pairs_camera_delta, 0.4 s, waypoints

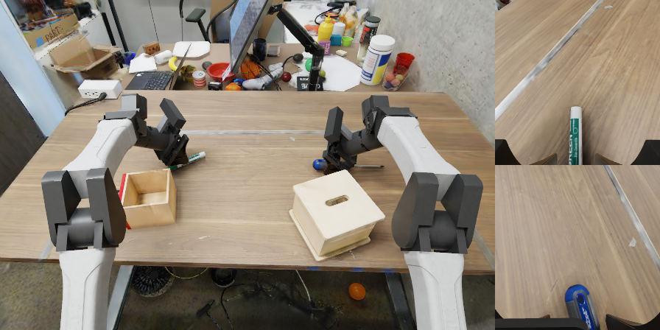R 239 -4 821, -61 25 75, 29 -82 50, 66. L -197 -25 841, 62 10 78, 53 68 -51, 44. Camera 631, -1 -69 -73

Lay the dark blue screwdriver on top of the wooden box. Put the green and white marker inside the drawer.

R: position x=+2 y=+12 z=+27 rotation rx=+0.6 ry=+1.7 rz=+0.2 grip=+1 | L: position x=+3 y=+21 z=+30 rotation rx=-0.7 ry=-0.4 rz=+0.0 grip=+1
